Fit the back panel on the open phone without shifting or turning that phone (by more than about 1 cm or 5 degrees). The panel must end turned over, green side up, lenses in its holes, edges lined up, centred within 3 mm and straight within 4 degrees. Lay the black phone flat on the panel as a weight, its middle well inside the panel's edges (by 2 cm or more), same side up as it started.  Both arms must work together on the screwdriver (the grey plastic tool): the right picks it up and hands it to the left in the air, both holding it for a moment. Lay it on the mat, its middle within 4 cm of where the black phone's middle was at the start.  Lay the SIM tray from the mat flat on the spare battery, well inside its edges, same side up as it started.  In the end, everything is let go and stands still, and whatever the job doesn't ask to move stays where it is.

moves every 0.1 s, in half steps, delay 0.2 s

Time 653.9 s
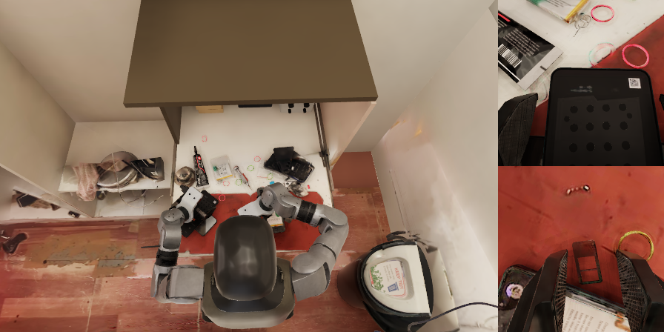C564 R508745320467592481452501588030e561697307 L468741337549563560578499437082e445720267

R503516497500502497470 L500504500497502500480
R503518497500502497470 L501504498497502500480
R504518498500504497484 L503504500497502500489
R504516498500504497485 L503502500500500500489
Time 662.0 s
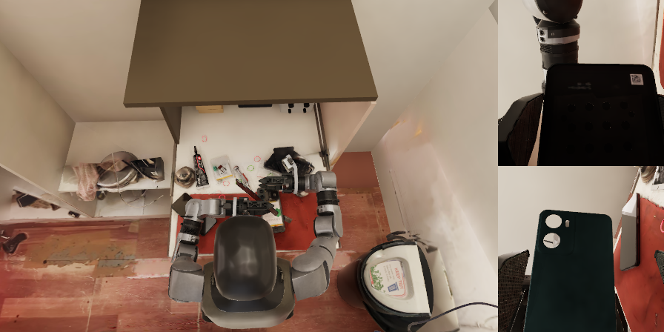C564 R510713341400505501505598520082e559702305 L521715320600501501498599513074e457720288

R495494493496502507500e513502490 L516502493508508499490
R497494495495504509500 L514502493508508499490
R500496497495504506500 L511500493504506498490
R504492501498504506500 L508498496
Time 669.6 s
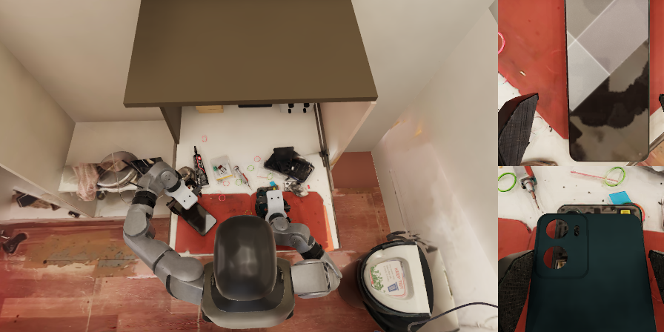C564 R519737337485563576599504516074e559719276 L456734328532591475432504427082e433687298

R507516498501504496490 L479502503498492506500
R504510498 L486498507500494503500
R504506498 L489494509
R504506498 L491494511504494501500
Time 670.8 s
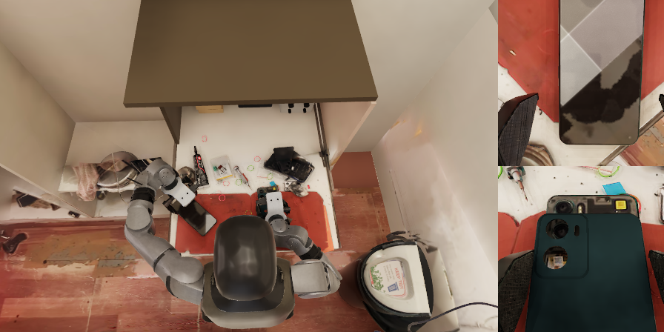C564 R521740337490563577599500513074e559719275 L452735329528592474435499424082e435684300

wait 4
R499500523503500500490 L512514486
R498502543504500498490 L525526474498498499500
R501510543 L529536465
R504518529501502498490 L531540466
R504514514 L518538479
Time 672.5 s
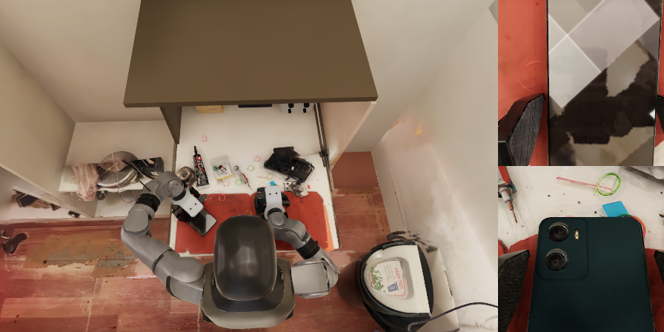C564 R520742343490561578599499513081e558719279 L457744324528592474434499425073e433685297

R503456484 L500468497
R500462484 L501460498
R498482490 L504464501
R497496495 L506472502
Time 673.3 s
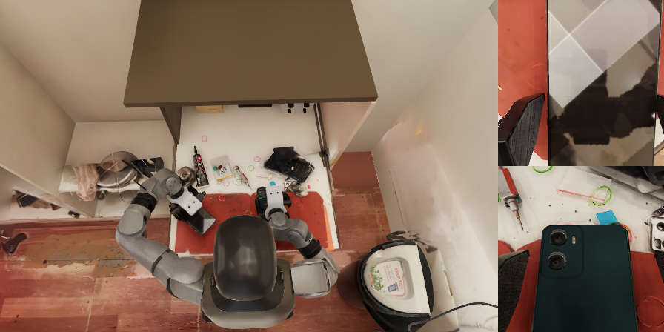C564 R521737342491561579599498513082e558719280 L457737323528592473435497424073e431681296

L501488496
L502488501
L502490501
L500494503
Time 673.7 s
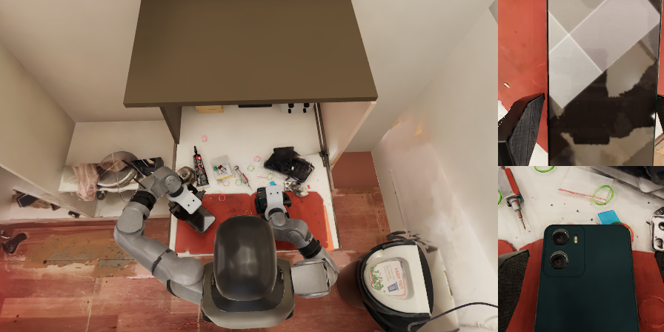C564 R521737342491561579599498513082e558719280 L457735323528592473435498424073e431679296

L502494504
L502494504
L503494503
L503496503
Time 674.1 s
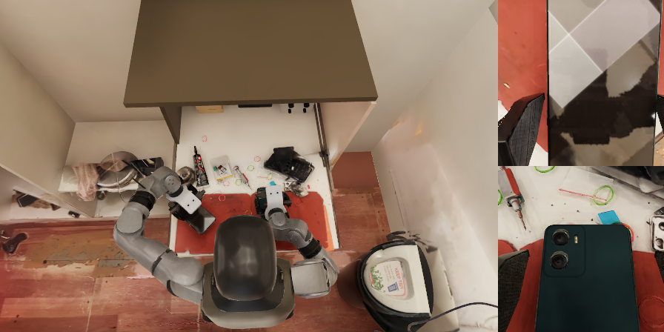C564 R520737342490561579599498513082e558719280 L457734323528592473436498424073e431678296

L500496503
hold
hold
hold
hold
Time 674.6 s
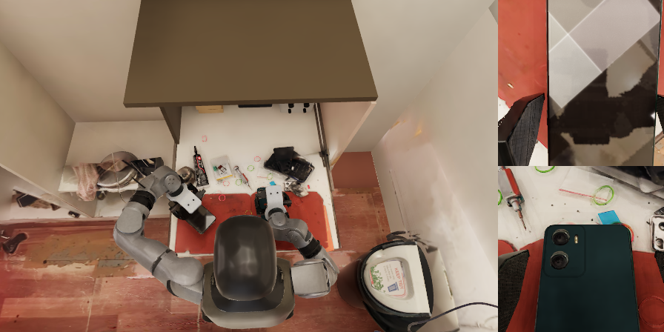C564 R520737342490561579599498513082e558719280 L457734323529592473435498424073e431678296

R485494511496492499460 L531500494500492500490
R472486521491484498460 L560500488500482500490
R464486527487478497463 L579500483500474500490
R478498513487486497482 L553504484497482500490
R478504513487486497493 L553504484497480500490
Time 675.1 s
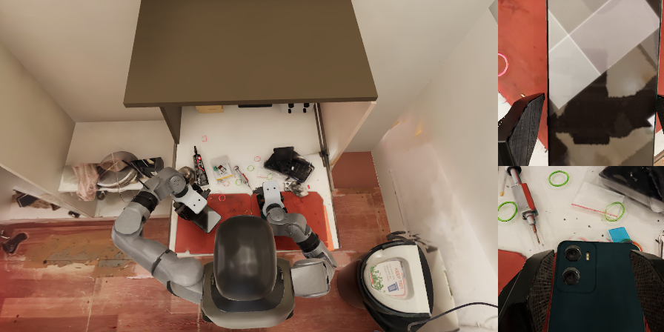C564 R517734345485561578598498520042e556718285 L463733323531592476440499420073e431677296

R473504519487482497500 L564504486499476502490
R467500527487478494500 L579502480499474502490
R479506516487486497500 L554504485499482502490
R473512517487484497500 L522504492499490502490
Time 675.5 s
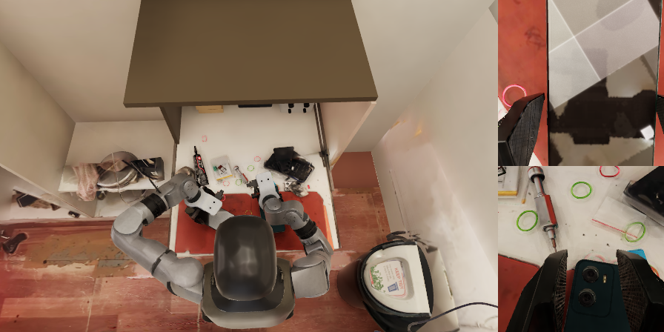C564 R512732349479566572595498530030e554715294 L475733320534592480452499412073e431676296

R466512521487480497500 L506502499
R464510527488478495500
R475518524488484495500
R482518519490488497500
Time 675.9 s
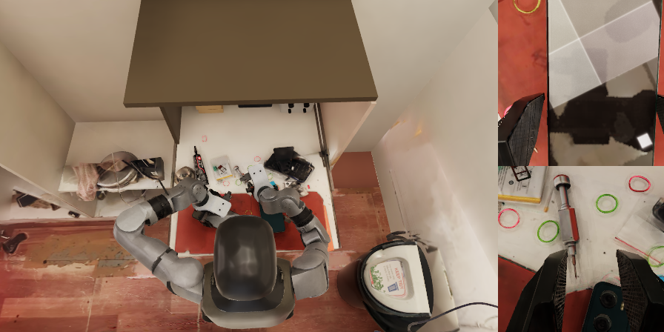C564 R506732352472570565592499540030e551711300 L479733319534592482458498409073e432675297

R486514517493490496500
R489510517495492496500
R491508514497494497500
R494506513497496497500
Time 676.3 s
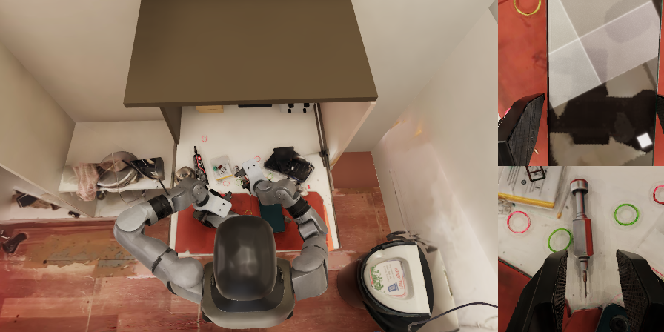C564 R501735355467575557587500550030e549707305 L479733319535592482458498409073e432675298

R493502515498496499500
R493502515498496499500
R493502515498496499500
R497500513
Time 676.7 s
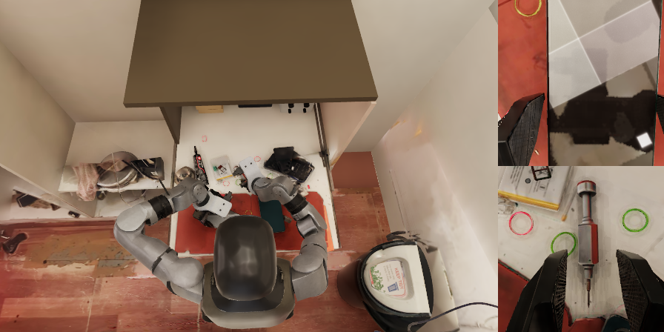C564 R500736356466577554585500553030e548705307 L480733319535592482457498410073e432675298

R501498511
R501496508
R501494508
R502492510
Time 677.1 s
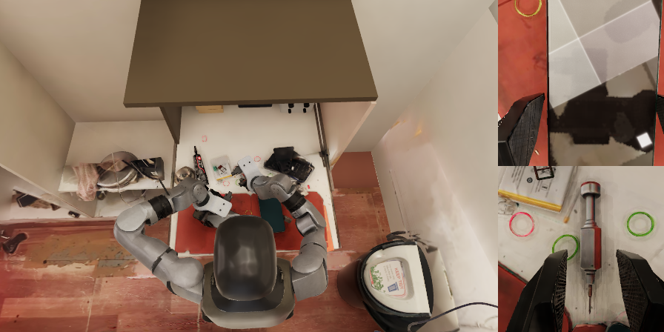C564 R499737357465578552583501555030e547704309 L480733319535592482457498410073e432675298

R502492510
R502494507
R503496505
R502496504
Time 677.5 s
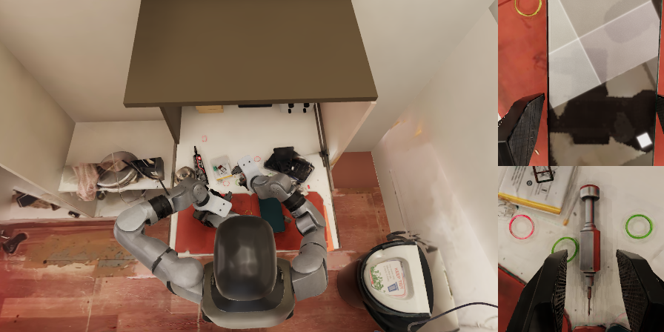C564 R499737357465578552583500555030e547704309 L480733319535592482457498410073e432675298

hold
hold
hold
hold
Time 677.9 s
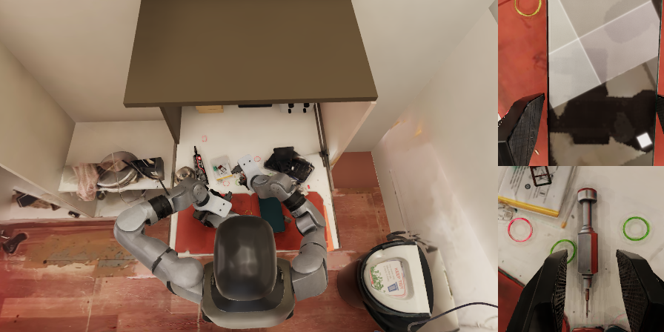C564 R499737358465577553584500555030e547704309 L480733319535592482457498410073e432675298

R498522506
R494544510
R495552509
R494548501
R497530497
R498516496
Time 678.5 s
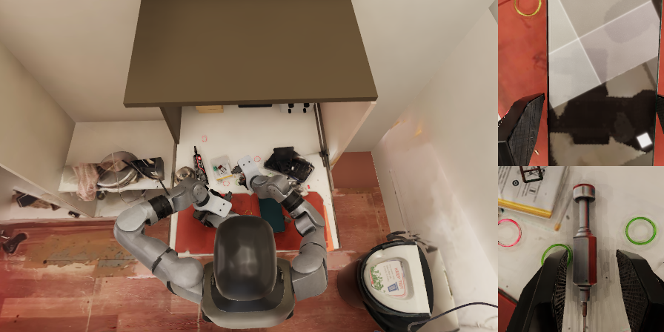C564 R498742360465577553584500554030e547704308 L480733319535592482457498410073e432675298

R497508495500500500477
R498508493500500500477
R497506495500500500489
R498506493498498499491
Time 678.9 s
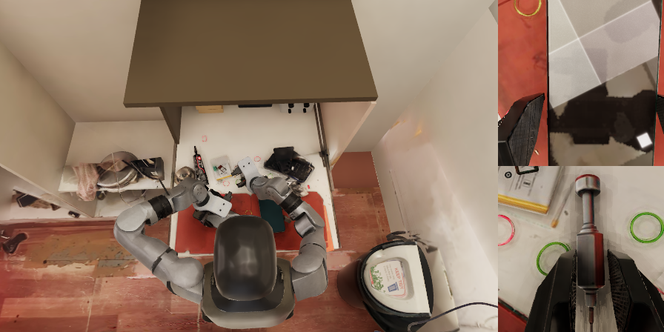C564 R498745360466577554584500554018e546705308 L480733319535592482457498410073e432675298

R499478494498498499491
R501448493498498499491
R524436496500490503490
R550438500503482505490
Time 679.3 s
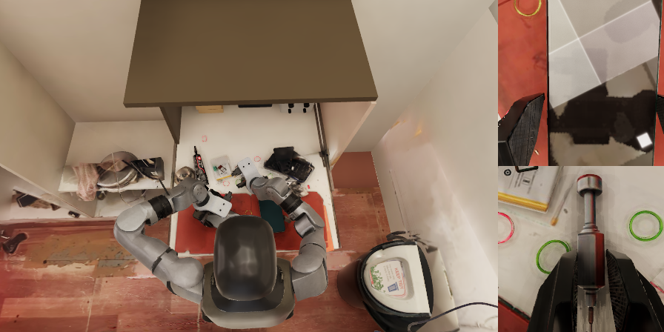C564 R499744359466577554584499554017e546705308 L480733319535592482457498410073e432675298

R559452498505478504490
R552460491505472507490 L529496506500494500490
R556468492505472507490 L558492512500486500490
R567472498508472506490 L578488516500480500490
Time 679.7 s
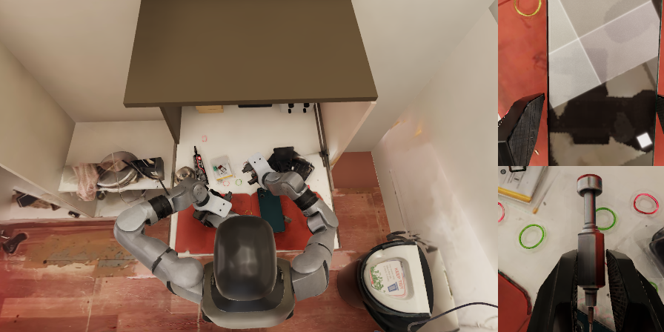C564 R507735359463577552580498560017e555700309 L480733319535592482457498410073e432675298

R538480498505480507490 L548490511498482499490
R540482499506480505490 L547492513498482499490
R551480498506476505490 L558492517500480500490
R577478502510476503490 L580492520500476500490
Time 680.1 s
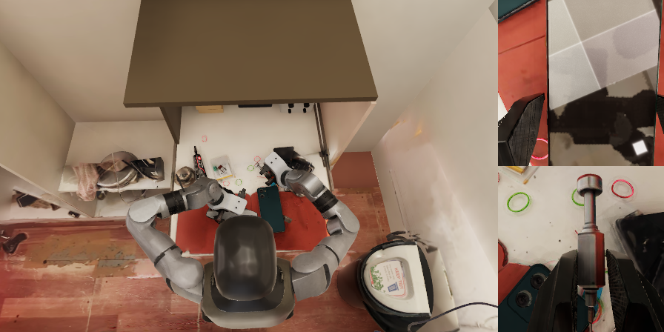C564 R518731357452575545569500573017e567693304 L491732321536592485465499406073e439676305

R547482503507482504490 L547492518500480500490
R549484504507482504490 L544496519499480502490e540518521
R560482503507480504490 L557496522500478500490e553522524
R584480505510478503490 L579498524501476498490
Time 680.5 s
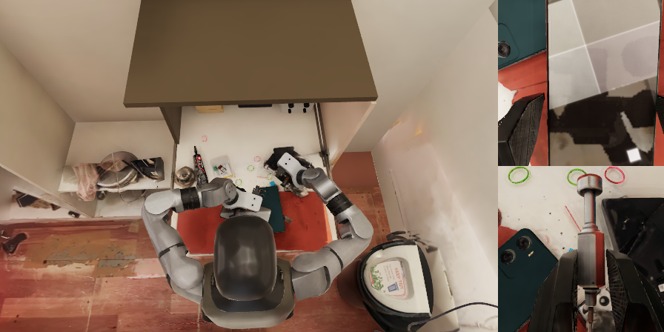C564 R527729356444573540558500582017e573688300 L502732323537592488474498404073e448678310

R556484505507484504490 L545496524503480500490
R529488506506494502490 L545502522502480501490
R513492506 L557506522502480501490
R510492506 L574508520500480500490
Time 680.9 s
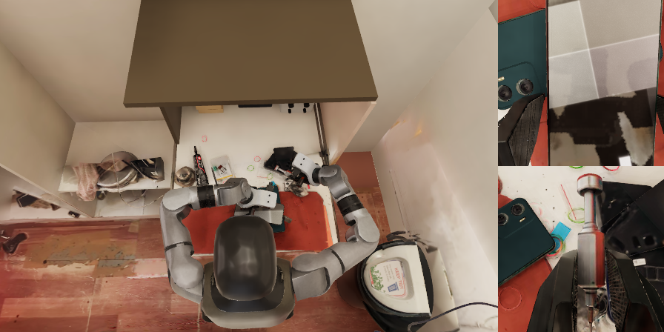C564 R537728356438571535548499587017e576686297 L513732325538592492482498402073e456682314

R510492506 L545524522500482500490
R510492506 L519542521502486501490
R508492506 L507538511501494498490
R506494505 L502524510
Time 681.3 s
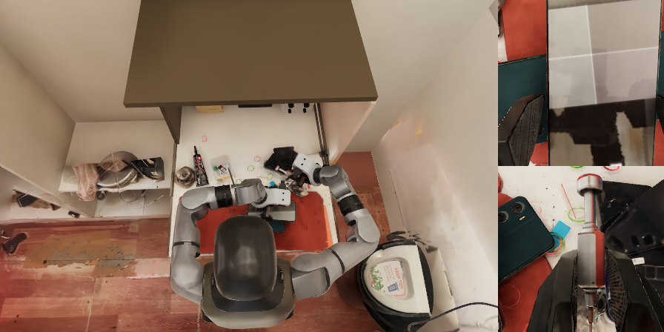C564 R537727356438570535548499588017e576686297 L524736327538592495494497400073e468685315

R503496503 L499508510504500501514
L499504507504500501510
L499502504503500503508
hold
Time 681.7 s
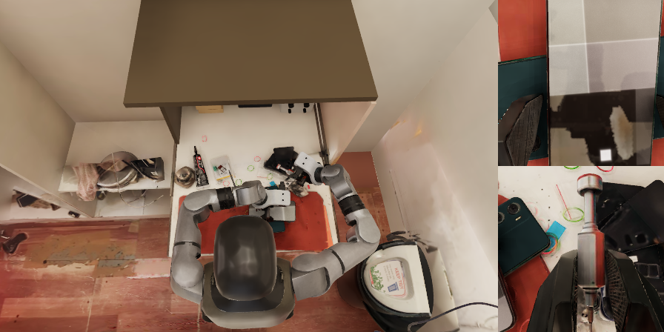C564 R538727357438570536549498587017e576686297 L524740328539592496496497400075e469688314

L496474502
L490446502
L476428498503498497460
L464428490502496494460
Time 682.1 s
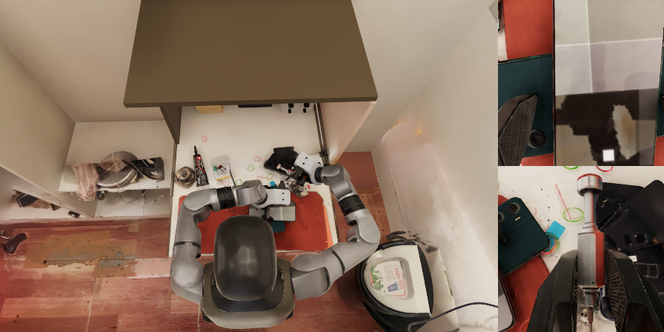C564 R538727357438570536549498587017e576686297 L524740329538593497496499400082e469688314

L462438486502496494473
R482492487503490500490 L462438486505498494492
R466482475504480501490 L455438488506496492500
R457478467506474502490 L451440490506494492500
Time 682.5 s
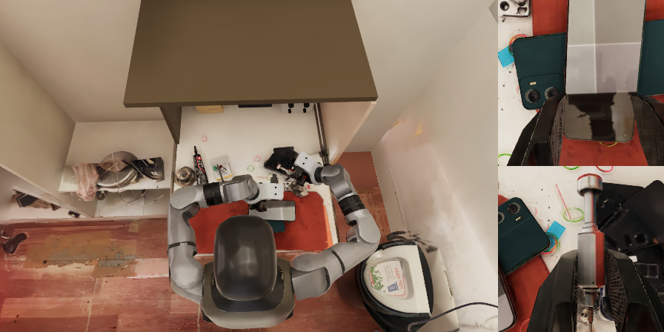C564 R538726356438570536548498588017e576686296 L517727329540592502500502400042e460681314

R451476465505472504490e501506496 L451442487506494492500
R450476463505470504490e500508497 L446444486506494492500
R453476466506472502490 L445446488508494491500
R453480463506472502490 L445450488508494491500
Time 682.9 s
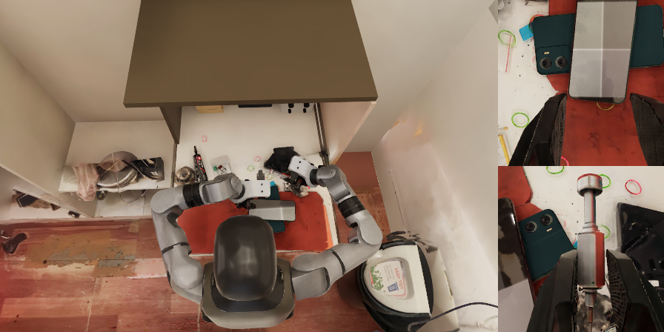C564 R531723351432568528535496594017e577685296 L507717329543590508505507400042e450678311

R451482459506472505490 L442454485508494491500
R454480462507472504490 L443458487505494491500
R451480456507470504490 L471474488504498493500e462476461
R452484455506470502490 L494488492e484482482
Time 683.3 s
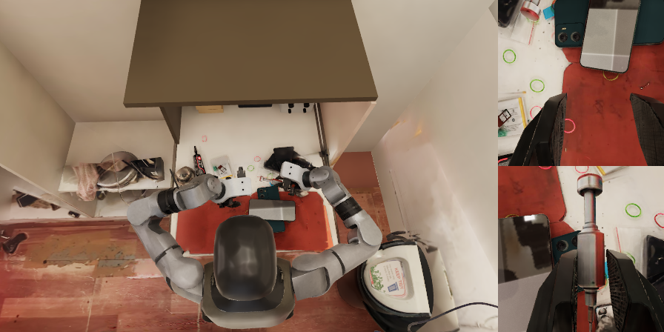C564 R523720344427566519519493598017e577686296 L496708328547587517512513402042e439674305

R455486457505472504490 L504500493
R471492473503482503490 L501504496
R474496475503486503490
R475498477503486503490
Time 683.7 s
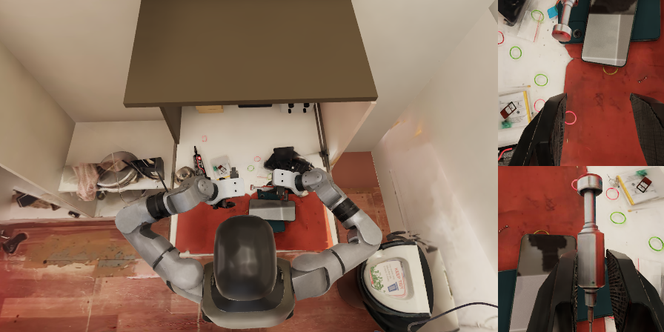C564 R516717338424564509504490599017e577686296 L494705327549585518512514402042e435671301

R475496477503486503490
R477498481502488501490
R480498483502488501490
R483498486502490501490
